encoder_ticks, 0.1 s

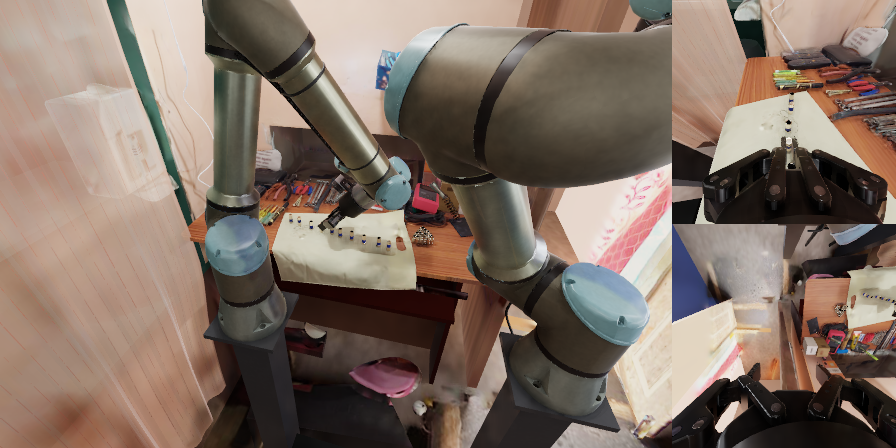R joints 45 -126 110 -95 -71 -40, 374 -376 432, 46 0 -89, 2 100 1, 88. L joints 35 -78 131 -109 -62 35, 367 245 33, 10 69 -72, 99 -15 0, 10. Camera -434 2 600, 80 20 -56, 24 -97 -1
2560,616,3298,971,1237,1595,88,2452,1163,3543,812,1344,2450,10

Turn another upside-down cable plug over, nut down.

2560,616,3298,971,1237,1595,88,2503,1087,3582,718,1284,2575,0
